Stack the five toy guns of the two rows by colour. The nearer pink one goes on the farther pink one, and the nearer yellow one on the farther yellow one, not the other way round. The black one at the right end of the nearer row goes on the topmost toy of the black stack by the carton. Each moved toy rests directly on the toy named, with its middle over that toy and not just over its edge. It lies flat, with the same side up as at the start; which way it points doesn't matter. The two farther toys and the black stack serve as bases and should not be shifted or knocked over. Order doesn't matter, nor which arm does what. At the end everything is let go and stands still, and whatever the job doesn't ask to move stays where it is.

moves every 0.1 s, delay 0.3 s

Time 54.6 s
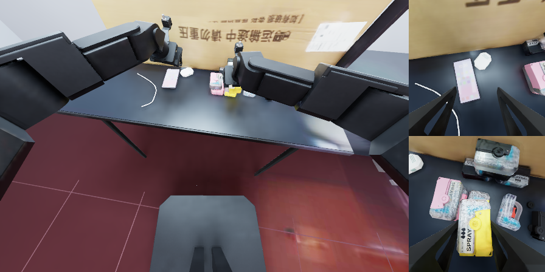C560 R530590366498583556600500503056e591543301 L466579384518579558595500470074e409531297

R503504507501504501490
R503505504
R502508502
R500510500
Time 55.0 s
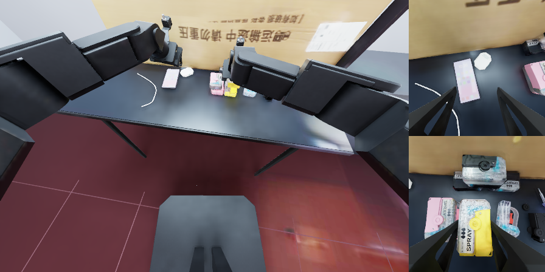C560 R531590373507582557599499489056e584543303 L466579384518579558595500470074e409531297

R499505500
R499502501
R500502502
R500505501
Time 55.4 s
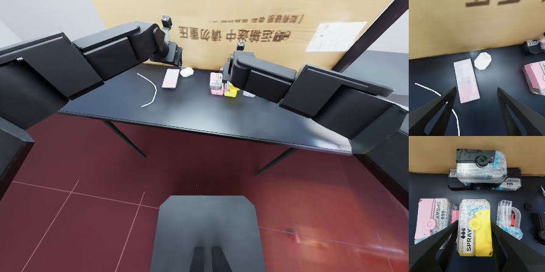C560 R532593374508582557599499487056e584545303 L466579384518579558595500470074e409531297

R499507500
R499505500
R499502500
R500502499
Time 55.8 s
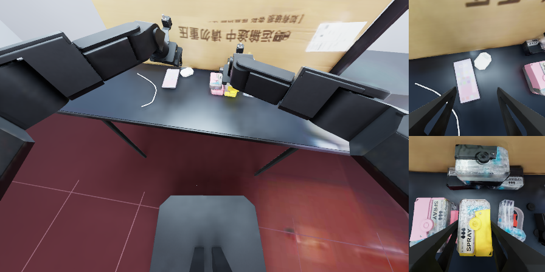C560 R532595374508581558599500487056e584547302 L466579384518579558595500470074e409531297

R500502499
R500502499
R500502499
R500502499
hold
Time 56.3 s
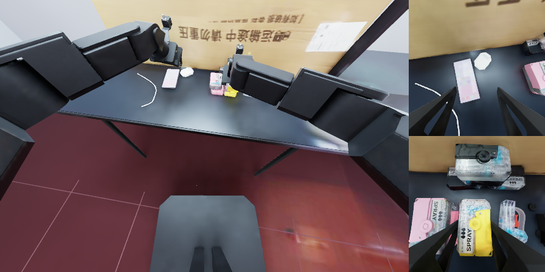C560 R532595374508581558599500487056e583547302 L466579384518579558595500470074e409531297

hold
hold
hold
hold
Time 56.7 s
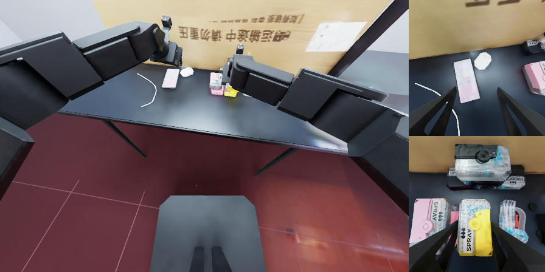C560 R532595374507581558599501486056e583548302 L466579384518579558595500470074e409531297

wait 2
R500501499500499500514
R500501499500499500513
R501500500500500500510
R501495503
R501493503
R500494503
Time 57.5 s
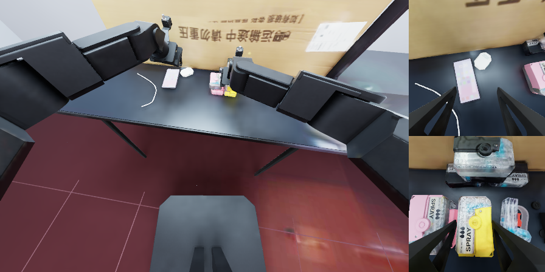C560 R532597374507582557599501487067e583549302 L466579384518579558595500470074e409531297

R501488505
R503482507
R503476510
R503470513
R502465504
R501461496
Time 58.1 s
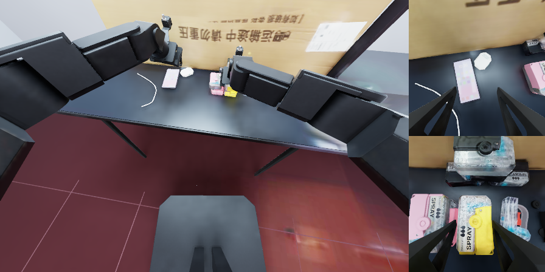C560 R531596374507583556599501487067e583547302 L466579384518579558595500470074e409531297

R500458493503499498500
R501458494503499498500
R502474497
R503487501
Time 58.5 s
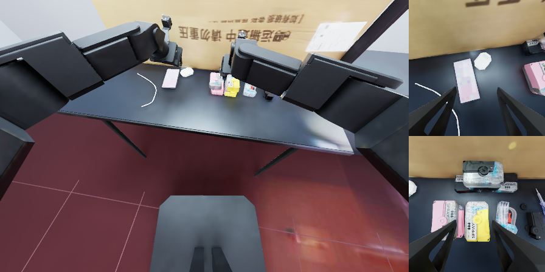C560 R531584373506583556599501487067e584540304 L466579384518579558595500470074e409531297

R506498501
R506499501
R506498501
R506499501
